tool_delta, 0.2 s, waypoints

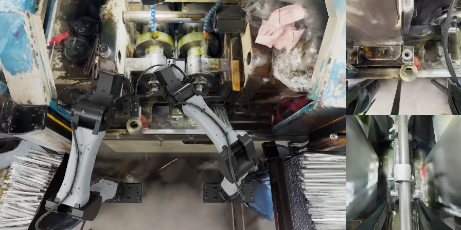R 14 868 435, 3 75 66, 100 -3 -1, 33. L -177 755 291, 0 90 44, 100 0 0, 98. Camera 1064, 0 95 32, 100 0 0

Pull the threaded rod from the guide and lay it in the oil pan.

R497502500499499500467
